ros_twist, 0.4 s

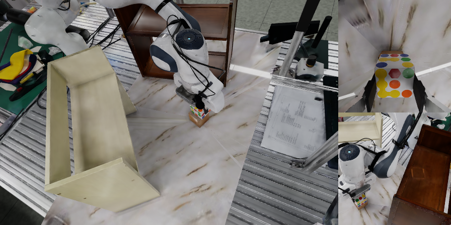R 656 -55 97, 2 3 -100, 94 -33 1, 55. Camera 857 -445 771, -38 40 -84, 88 45 -18

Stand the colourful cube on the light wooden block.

twist: {linear: {x: -0.001, y: 0.001, z: 0.000}, angular: {x: 0.00, y: 0.02, z: 0.01}}
gripper: {position: 0.014}
